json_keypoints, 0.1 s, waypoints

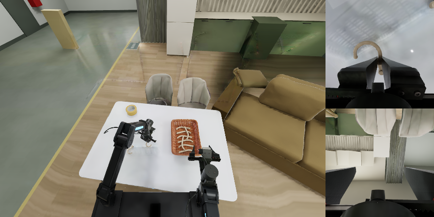R 247 -269 322, 99 -7 -13, 7 100 -3, 86. L 422 99 45, -2 -1 -100, 53 85 -1, 7. Camera -90 -53 1052, 66 2 -75, 1 -100 -1
{"right": {"points": [128.5, -260.6, 337.7, 243.6, -321.9, 323.8, 250.8, -216.4, 320.4]}, "left": {"points": [424.7, 100.0, 164.5, 429.5, 111.0, 44.4, 415.1, 87.8, 44.8]}}

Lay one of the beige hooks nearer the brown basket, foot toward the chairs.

{"left": {"points": [425.1, 92.3, 163.4, 428.9, 101.5, 43.4, 418.1, 84.7, 43.4]}}
